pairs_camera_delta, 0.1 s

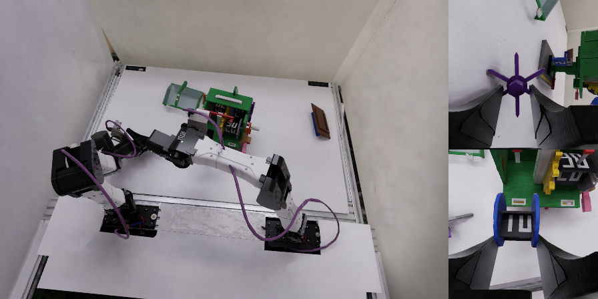R -83 -22 819, 21 -41 89, 96 24 -11, 52. L -310 -33 990, 53 -52 67, 50 -44 -74, 40. Camera 922, 2 -47 -88

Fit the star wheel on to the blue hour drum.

R: position x=+0 y=+0 z=+0 grip=-41 | L: position x=+2 y=-1 z=+2 rotation rx=-0.4 ry=+0.7 rz=-0.3 grip=+1
